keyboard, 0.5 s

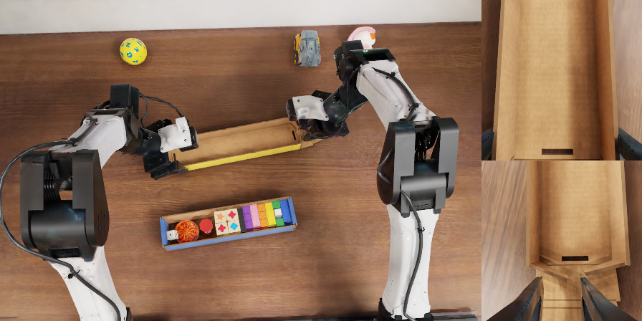R 153 862 410, -49 86 -14, -19 5 98, 30. L -138 882 360, 54 83 12, 20 1 -98, 73. Camera 896, 0 93 37, 100 0 0

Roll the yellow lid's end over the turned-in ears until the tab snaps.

R> d29 r14 w7 k15 e29 l4 L> x4
